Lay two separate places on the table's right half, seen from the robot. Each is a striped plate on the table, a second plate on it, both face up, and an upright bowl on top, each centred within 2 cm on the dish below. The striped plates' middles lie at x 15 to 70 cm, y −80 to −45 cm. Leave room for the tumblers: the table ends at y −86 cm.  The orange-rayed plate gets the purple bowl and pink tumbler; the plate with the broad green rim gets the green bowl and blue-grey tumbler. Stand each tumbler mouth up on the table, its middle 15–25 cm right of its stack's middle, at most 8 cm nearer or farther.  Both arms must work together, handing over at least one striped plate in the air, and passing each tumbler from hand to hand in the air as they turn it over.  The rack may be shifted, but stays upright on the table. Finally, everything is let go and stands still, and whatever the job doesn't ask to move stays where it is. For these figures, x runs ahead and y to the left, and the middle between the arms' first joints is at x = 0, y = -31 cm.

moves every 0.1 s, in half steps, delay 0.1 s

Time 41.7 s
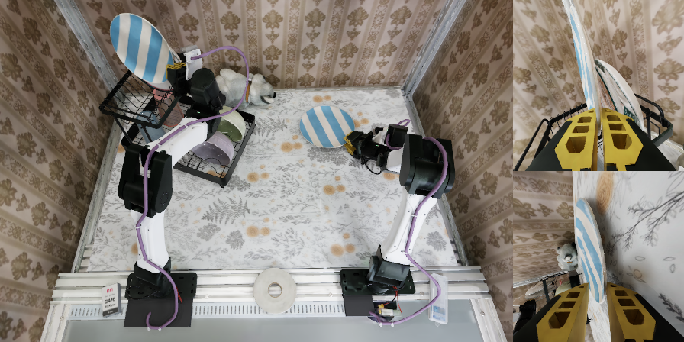C560 R575728412440544567527590466023 L436651425427488567562529573004

R507442446478504494505 L572420436526534521497
R503454446476502495500 L563428426525536514497
R496468437474500499510 L554412413528538506497
R488470431474498499510 L556398405533540500497
R482466425476496500505 L554400399533540496497
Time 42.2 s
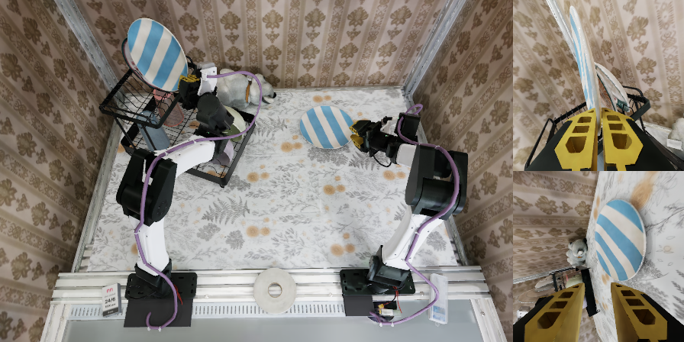C560 R575711408439543566530590469034 L445656416437484576568537564004

R486488436476498500500 L538404423534532494497
R480492433476496500511 L533416425530532492497
R474494428475494502511 L534426421528532491497
R468480421475492502506 L541436407527536490497
R477488432478494501500 L535426424530532488497
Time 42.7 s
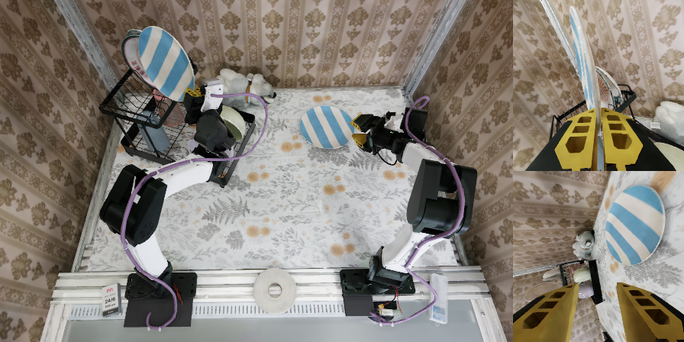C560 R572699402436542564530591471047 L452655403447483583575537555004

R471490429478492501510 L535426424532532484497
R465490429478492501510 L533430420530532483497
R458476423478490501505 L537440407527534484497
R467484434480492500500 L529434423527530484497
R467484434480492500507 L527434422528530482497
